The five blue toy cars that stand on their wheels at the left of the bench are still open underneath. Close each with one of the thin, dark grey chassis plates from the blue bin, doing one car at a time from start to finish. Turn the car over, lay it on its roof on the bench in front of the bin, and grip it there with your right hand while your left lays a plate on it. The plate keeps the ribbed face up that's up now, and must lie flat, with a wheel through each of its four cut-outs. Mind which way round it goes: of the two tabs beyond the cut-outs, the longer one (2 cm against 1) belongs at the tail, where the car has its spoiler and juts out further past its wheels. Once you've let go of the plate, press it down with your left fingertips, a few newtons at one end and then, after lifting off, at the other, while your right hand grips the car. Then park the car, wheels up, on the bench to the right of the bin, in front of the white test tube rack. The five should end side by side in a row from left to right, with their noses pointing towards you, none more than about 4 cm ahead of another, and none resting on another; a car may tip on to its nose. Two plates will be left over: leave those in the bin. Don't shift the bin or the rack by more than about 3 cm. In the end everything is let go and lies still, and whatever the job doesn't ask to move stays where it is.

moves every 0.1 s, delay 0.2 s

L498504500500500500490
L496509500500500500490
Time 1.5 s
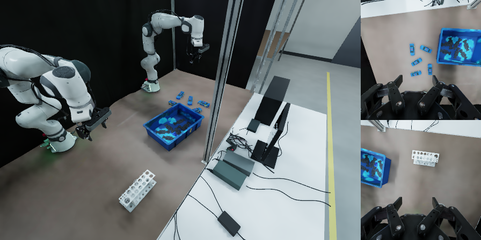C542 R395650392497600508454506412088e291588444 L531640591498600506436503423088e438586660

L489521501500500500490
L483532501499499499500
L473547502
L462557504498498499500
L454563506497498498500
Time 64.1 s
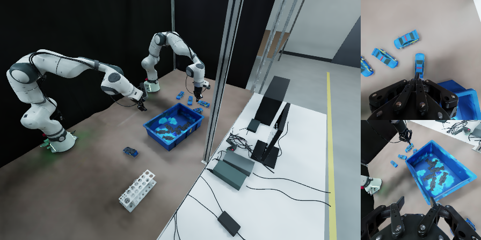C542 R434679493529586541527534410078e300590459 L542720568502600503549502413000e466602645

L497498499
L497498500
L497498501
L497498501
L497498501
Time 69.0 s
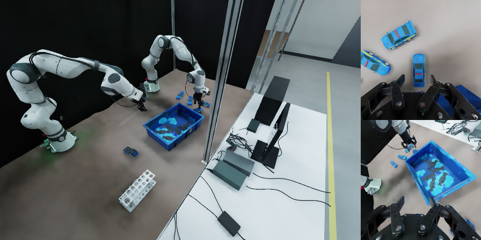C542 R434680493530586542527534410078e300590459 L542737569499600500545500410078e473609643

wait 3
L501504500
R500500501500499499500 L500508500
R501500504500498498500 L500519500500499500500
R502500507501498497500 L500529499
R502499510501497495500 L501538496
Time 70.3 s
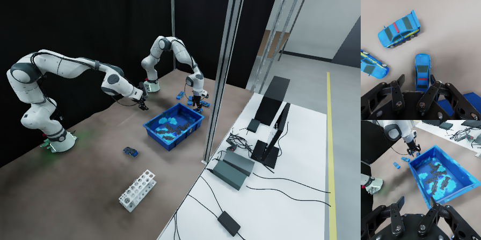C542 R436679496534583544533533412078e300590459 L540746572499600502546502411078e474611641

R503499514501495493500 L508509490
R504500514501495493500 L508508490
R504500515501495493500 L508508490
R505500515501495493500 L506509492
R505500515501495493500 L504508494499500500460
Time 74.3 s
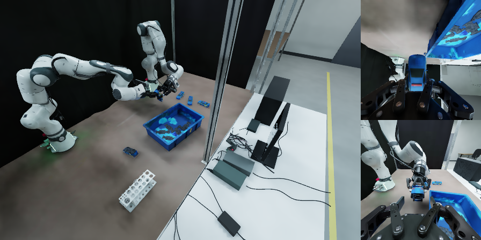C542 R444677536551544574582500443078e311596464 L452693546445537425581503442050e429584658

R509498504 L499498499496498500490
R506499503 L499498499497499500490
R503500501 L500498499
L500498499
hold
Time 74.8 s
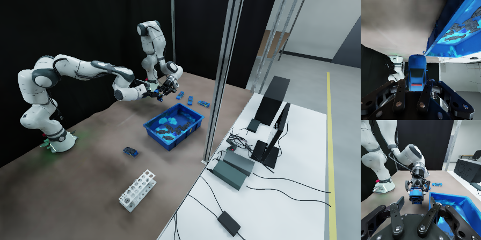C542 R446676536551542575583500444078e313597463 L451692546447534423582501443050e429584658

R498499500
R498499500
R498499499
R498499499
R498499499
R498499499
R498499499
R498499499
R498499499
R498499499
R498500499
R498500499
R498501499
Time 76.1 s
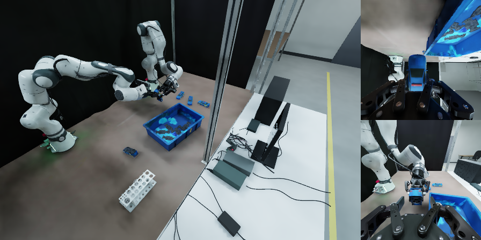C542 R447676537551541576583500444078e314598463 L451692545447533422583500444050e429584658

R498502499
R498502499
hold
hold
hold
hold
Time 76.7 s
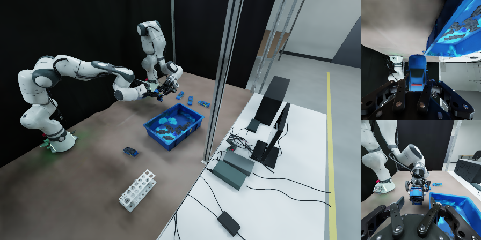C542 R447676537551542575583500444078e314598463 L451692545447533422583500444050e429584658

hold
R501501504
R501503507
R505507516
R508512524
R514516529
R521519531
R524518527
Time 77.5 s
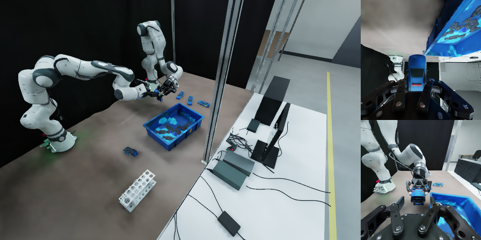C542 R446676538551542575583501444078e314598464 L451692545447533422583500444050e429584658

R525516521
R521511514
R518507509
R514504506
R512502506
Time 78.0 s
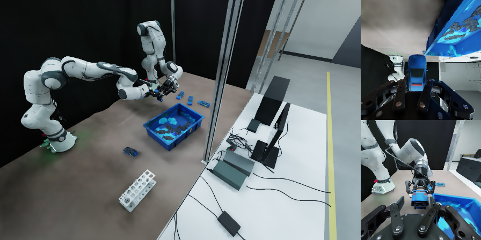C542 R449681546550543575583501444078e319602467 L451692545447533422583500444050e429584658

R510502506501500500460
R510503506501500500460
R509504505500500500460
R507505504500500500460
R503504504500499500460
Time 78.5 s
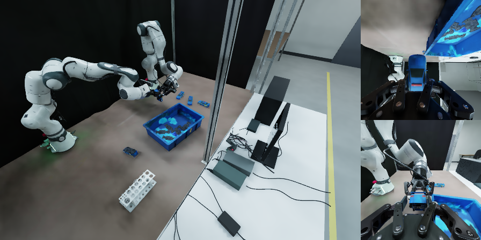C542 R451681547551542575583501444056e320603467 L451692545447533422583500444050e429584658

R502503503500500501460 L499498500
R501503503500500501460 L498498499
R501503503 L498498499
R501503503 L498498499
R501503503 L498498499
R501503503 L498498499
R501503503 L498498499
R501503503 L498498499
R501503503 L498498499500500500520
R501503503 L498498499500500500520
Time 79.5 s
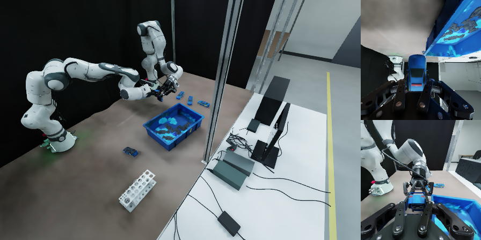C542 R452681547551542575583500444049e321604467 L452692546447534422583500444050e429584658

R501503503 L498498499500500500520
R500503502 L498499499500500500515
hold
R499497499 L501502501
R499496498 L501503501
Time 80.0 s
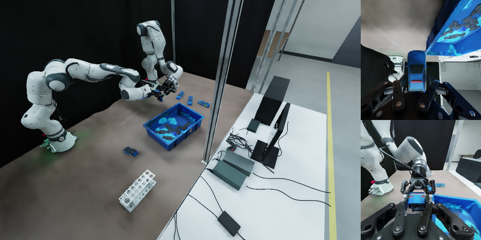C542 R452683548551542575582501443049e322605467 L451691545447533422582499443070e428584659

R498496498 L501503501
R497497498 L501503501
R497498498 L501503501
R497498498 L501503501
R497498498 L501502501
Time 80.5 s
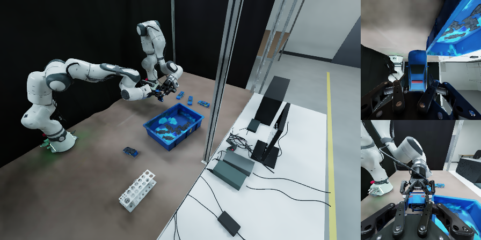C542 R453683548551542575583500444049e323605467 L451691545447533422582500443070e428584659

R497498498 L504500504
R497499498 L506498507
R496499497 L513494516
R495500495 L518490525501501499500
R492498491 L524496524505502497500
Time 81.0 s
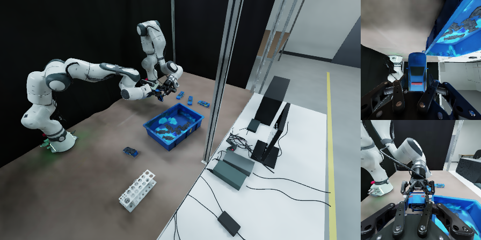C542 R453682548551542575582501443049e322605467 L453692546448533421583500445070e428584659

R490495487 L529503521509503494500
R488493484504502505490 L536520503516503490500
R486492483507505510490 L544535486522503486500
R486493487513510519490 L554551468529502482492
R486495491518514526490 L561564453532503480492
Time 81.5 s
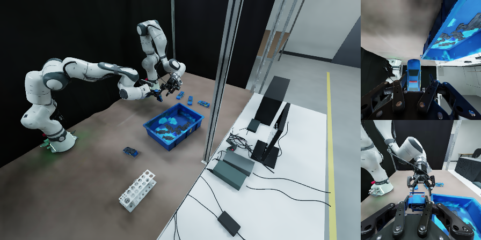C542 R451681545552543574581503442049e320603466 L463693552452544424584501446070e429584659

R485497496523521535490 L566573442533503480492
R485499498526525541490 L568576438531503482500
R488500499518519531490 L554563448521502488500
R487501501518521532490 L557567451522501487500
R485501501520525535490 L563571456526501484500
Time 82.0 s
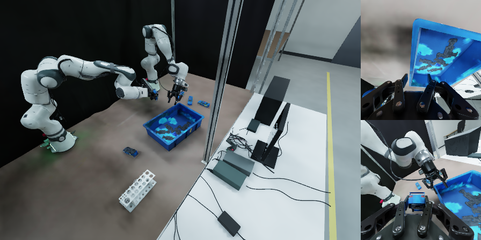C542 R448679542552544573559543432049e316599465 L481710542469581451585501447062e442589650

R483502501522530540490 L566572456528501482500
R481501502523532541490 L565573453528501482500
R481501502523532540490 L556573460525502485500
R484501501517525530490 L543558475518502490500
R485503500517525528490 L542556481516502490500
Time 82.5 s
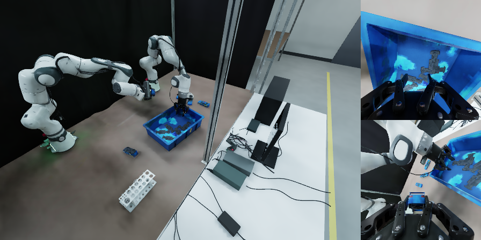C542 R443679541554552566498579439049e312597467 L501732524489597481586500449062e456607626

R489503499513519521490 L534541494512502493500
R487511498517525527490 L530534499511502494500
R486518498519529531490 L525531502509502495500
R487517498516524526490 L521526505508502496500
R485529499518529528490 L517523507507502497500
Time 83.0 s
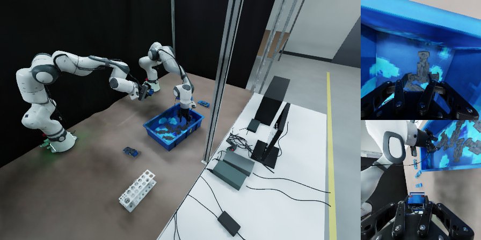C542 R439680541554558561452581467049e309595468 L509744516497600493586499449062e458624612

R484539498521534532490 L515521509506502497500
R483555498524541536490 L514519510506502497500
R484568499526544538490 L514518510506502497500
R487578500526545536490 L513518510506502498500
R491583501526545535490 L511516508505502498500
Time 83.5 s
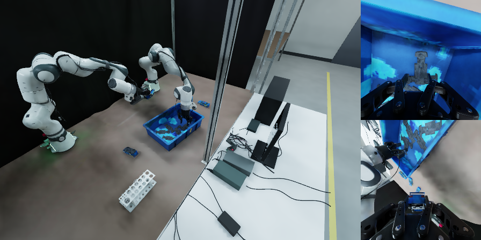C542 R432691540554565553418555516049e309596471 L511747515498600495586499449062e459627610

R496583502523539529490 L508512504503501499500
R502581504521533523490 L505506501
R507579506515523515490
R512579506509515508490 L500497500
R513574507505507503490 L499496501
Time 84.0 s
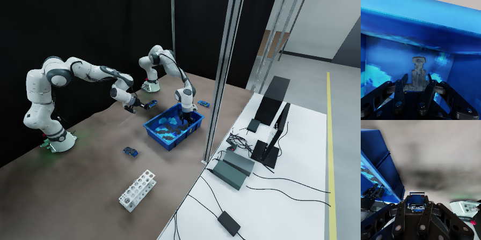C542 R425719539551572546427508568049e318604476 L514752517500600500585500448062e460631609

R512568509502503500490 L499497502
R511555509 L498498503
R510543508 L498498503
R510527508499499497490 L498498503
R509516507500499497490 L498498503
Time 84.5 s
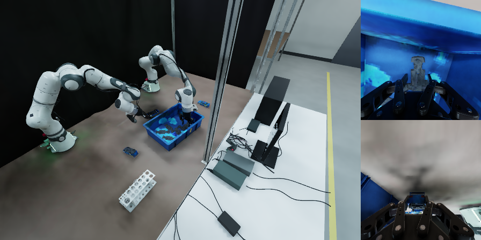C542 R426744539551573545435498576049e328616483 L514751517500600500585500448062e460631609

R508508506500499497490 L498498503
R507504505500499497490 L498498502
R506504505500499497490 L497498502
R505505504500498497490 L497498502
R505506504500498497490 L497498502
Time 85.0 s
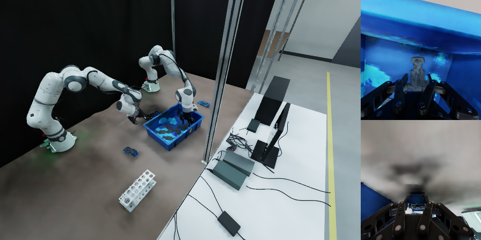C542 R427748539551573545435498576049e329619486 L515751517500600500585500448062e460631609

R504506503499499497490 L498498501
R503506503
R502505503
R501502503
hold
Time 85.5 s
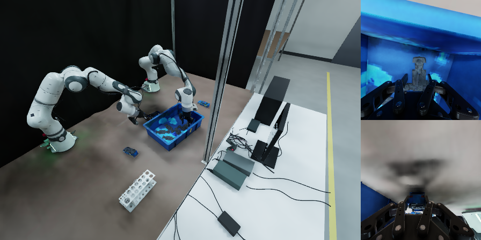C542 R428749540552572545435500576049e330620486 L514751518500600500585500448062e460630609

R500499499
R500498497
R499499498
R499499498
R498499499
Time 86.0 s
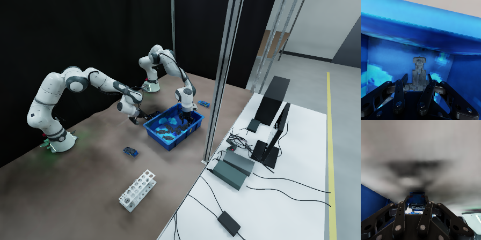C542 R428750541553572545434500575049e330621487 L514751518499600500585501448062e460630609

R498499499
R498499499
R498498499
R498499499
R498499499
R499499499
R498499499
R498499499
R498499499
R499498499
R499500499
R499502500
R499504500
R499506500
R500508500
R501511500
R501512501
R501515501
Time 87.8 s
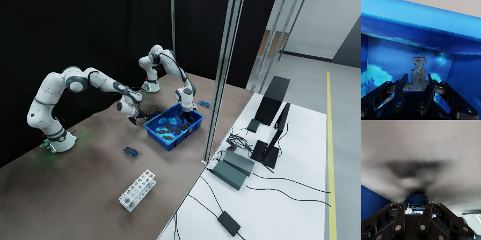C542 R428750540553572545435501576049e330621487 L514750518500600500585500448062e460630609

R500517502
R500518502
R500521502
R500500500500500500490
hold
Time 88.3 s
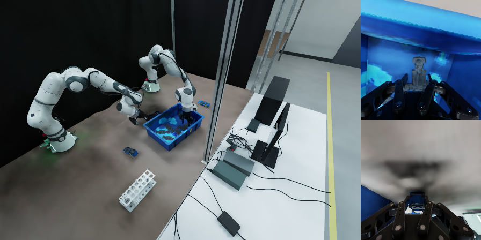C542 R428750540553572545435501576049e330621487 L514750518500600500585500448062e460630609

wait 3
L502500499
L503500499500501500500
L504500499
L505501500500502500500
L504503501
L503504501
L502507501
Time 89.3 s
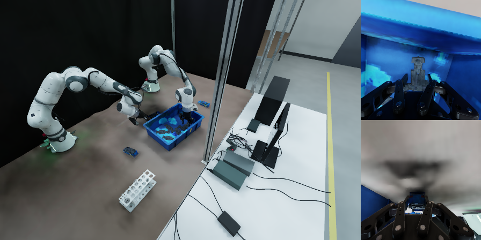C542 R428750540553572545435501576049e330621488 L515751517500600500585500448062e460631609

L501509500
L501510500
L501510499
L501507499
L501505499
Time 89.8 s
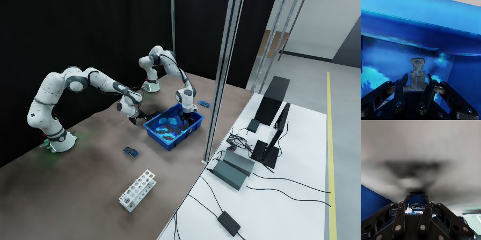C542 R428750540553572545435501576049e330621488 L515754518500600500585500448062e461632609

L501503500
L501503500
L501503500
L501503500
L501503500500502500460
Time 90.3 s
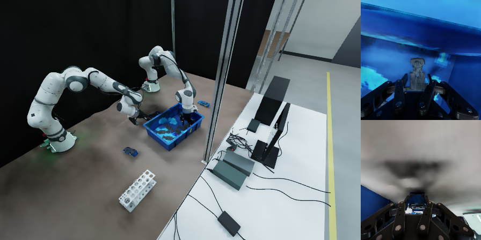C542 R428750540553572545435500576049e330621488 L515754517500600500585500448062e461633608

L501503500500502500460
L501503500500501500460
L499506502501500500460
L499506503501500500460
L499506503501500500460
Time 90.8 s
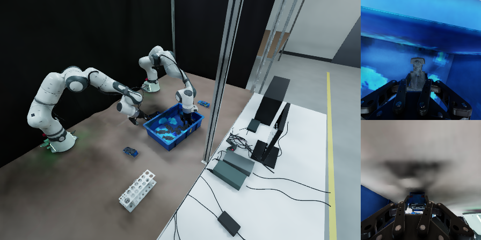C542 R428750540553572545435501576049e330621488 L515754517500600499584500447044e461633608

L499506503501500500460
L499506503
L499506503
L499506503
L499506503
L499506503
L499506503
L499506503
L499506503
L499506503
L499506503
L499506503
L499506503
L498500503501501500490
L498494503501502500490
L493477505501509500490
L488460507501516500490
L478435512501528500490
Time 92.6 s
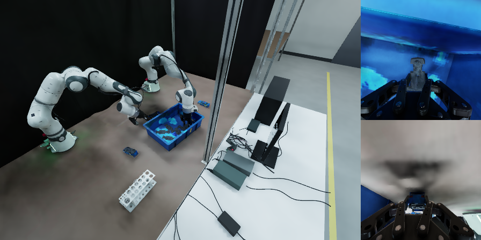C542 R428750540553572545435501576049e330621488 L515754517500600499584500445044e461632609

L470415519502537500490
L460405528503547501490
L454404535503553500490
L451421539503557500490
L450438541503559499490
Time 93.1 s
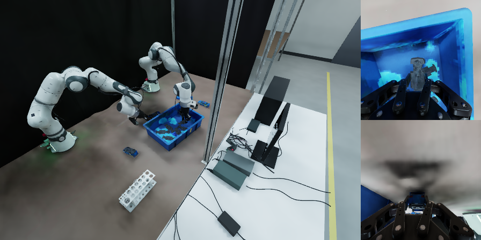C542 R428750540553572545435501576049e330621488 L509734515500600498552498415044e458622614

L450462542503559499490
L451479541503559499490
L453490539503559499490
L455493537502559498490
L457493535501560498490
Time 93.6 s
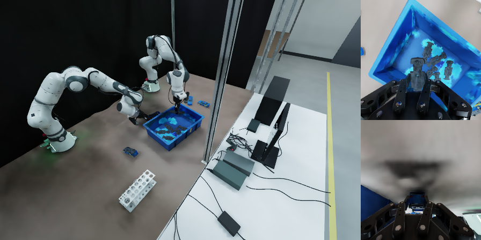C542 R428750540553572545435501576049e330621488 L493716522499600499477499403044e452605626

L457492535500560498490
L458490535500559497490
L459490536500559497490
L460490536500559496490
L460490536500559496490
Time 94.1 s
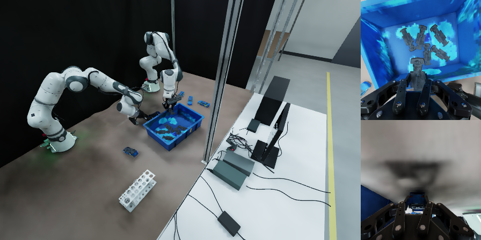C542 R428750540553572545435501576049e330621488 L476717528497600500414497449044e448599632

L461491536500559496490
L462491537500559496490
L464498536500556496490
L466504535500554497490
L471523532500545497490
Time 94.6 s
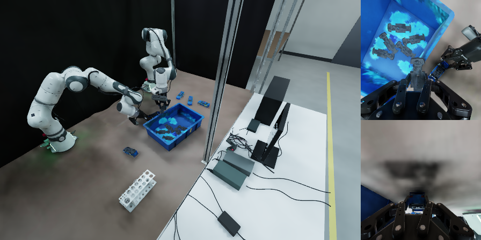C542 R428750540553572545435501576049e330621488 L460717534497600500404498527044e443594638

L477539529500537497490
L486537525500524497490
L491531520501515498490
L496518513501508499490
L499508509501504499490
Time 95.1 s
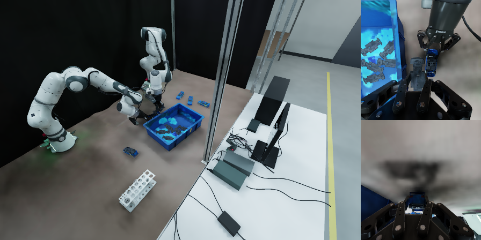C542 R428750540553572545435501576049e330621488 L450726541499600499430500572044e441592639

L501502507
L502499507
L502499507
L502499507
L502499507
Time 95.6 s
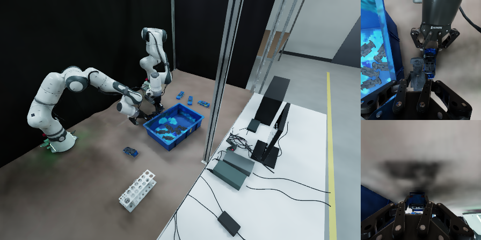C542 R428750540553572545435501576049e330621488 L449730541499600500434499575044e442593638

L502499507
L502499507
L502498506
L502497504
L502496503
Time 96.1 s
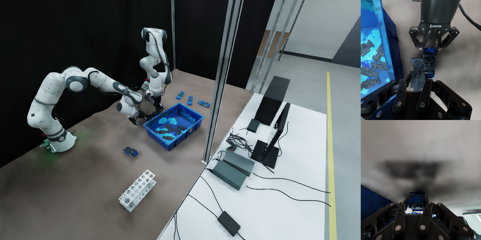C542 R428750540553572545435501576049e330621488 L449730542499600500434499576044e442593638

L501496502
L501497501
hold
hold
hold
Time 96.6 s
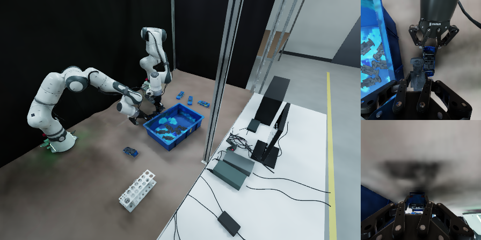C542 R428750540553572545435501576049e330621488 L450729543500600500434500575044e441593639

L498501499
L498501499
L498501498
L498501498
L499501499
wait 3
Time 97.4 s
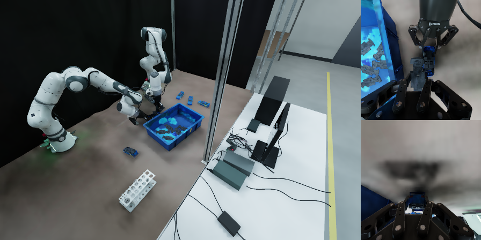C542 R428750540553572545435501576049e330621488 L450729544500600500435500576044e441592639

L494501499
L489502500
L477505502
L467508505
L463514507
L464517507
L475521506
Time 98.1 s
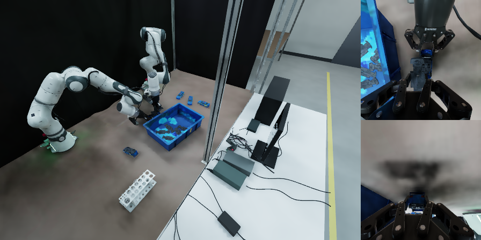C542 R428750540553572545435501576049e330621488 L444731544500600500434500575044e440592638

L486525503
L495528500
L499530498
L499528497
L498524496
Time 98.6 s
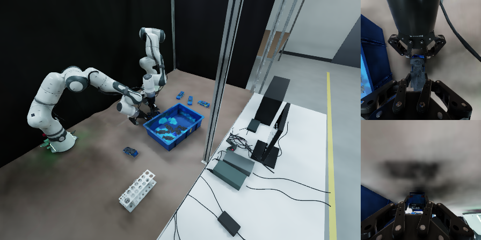C542 R428750540553572545435501576049e330621488 L436737546502600500434501575044e438593636

L498517496
L498511495
L499507494
L499505493
L499505494
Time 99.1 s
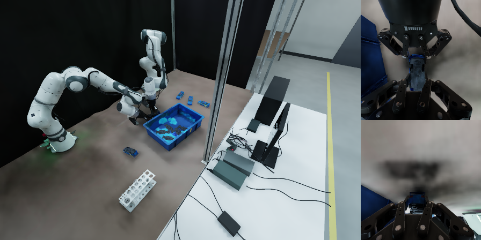C542 R428750540553572545435501576049e330621488 L436743547500600500434500575044e441596633

L499505494
L499505494
L499505496
L499503497
L500502499
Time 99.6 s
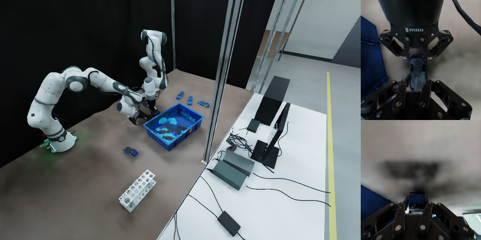C542 R428750540553572545435501576049e330621488 L436743546501600500434500575044e442596632

hold
L501498501
L501498501
L501498502
L501498502
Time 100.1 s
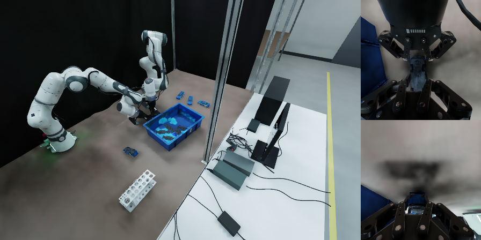C542 R428750540553572545435501576049e330621488 L436744545500600500434500575044e443598631

L501498502
L501498502
L501498502
L501498502
L501498502
L501498502
L501498502
L501498502
L501498502
L501498502
L501498502
L500498502
L500499502
L500499502
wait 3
L499502500
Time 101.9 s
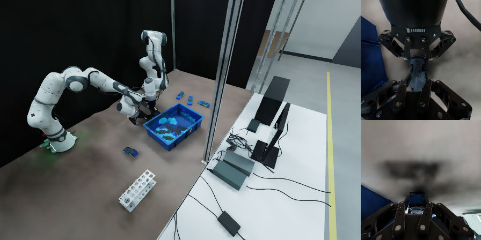C542 R428750540553572545435501576049e330621488 L436744545500600500434500575044e443597631

L499503500
L499505500
L499506499
L499506499
L500505498
L500505497500500500514
L500504496500500500514
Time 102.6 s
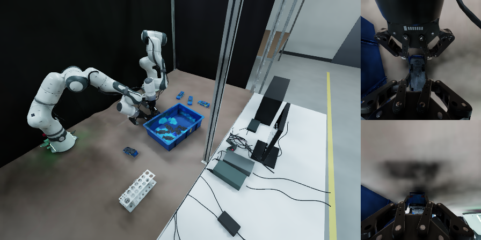C542 R428750540553572545435501576049e330621488 L436744546501600501434500575044e442597631

L500504496500500500514
L499504496500500501511
L499504496
L498504496
L498504496
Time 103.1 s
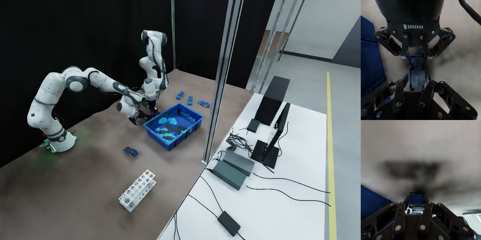C542 R428750540553572545435501576049e330621488 L436744547501600501434500575058e442597631

L497504496
L498503496
L499503496
L499502497
L500497499
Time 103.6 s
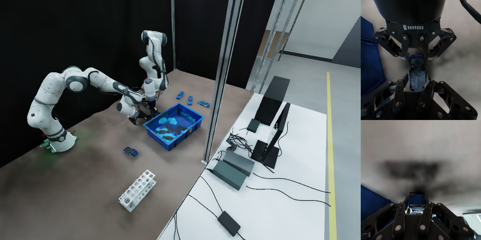C542 R428750540553572545435501576049e330621488 L436745546501600501434500575058e443598631

L500492500
L501484502
L502478504499500501500
L508478511498500503460
L514478518496501504460
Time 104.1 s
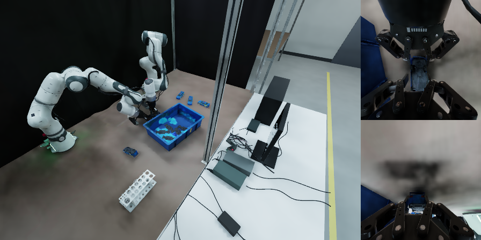C542 R428750540553572545435501576049e330621488 L436745544500600500434500575058e444598630

L522482526495501506460
L526486533494501507460
L523489534494501506473
L519491532495501504482
L510495525497501501493
